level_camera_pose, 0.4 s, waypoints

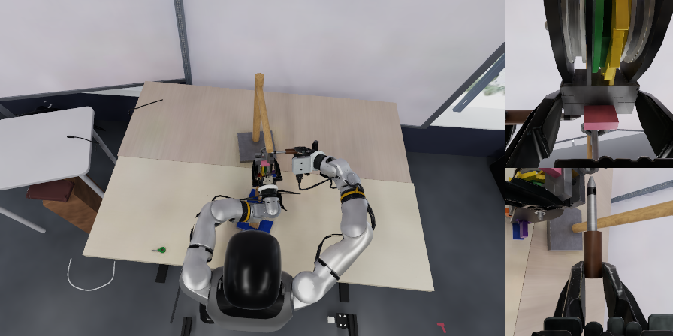R 163 812 516, -54 52 67, -3 -80 60, 16. L 61 851 497, -11 -9 99, -99 0 -11, 63. Camera 1041, 2 87 49, 100 -2 0
R541703379446552567497420560016 L515713374489491599401500489063

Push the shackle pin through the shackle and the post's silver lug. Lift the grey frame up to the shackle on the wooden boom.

R541702379446552567496420559000 L515712374490490599401500490046
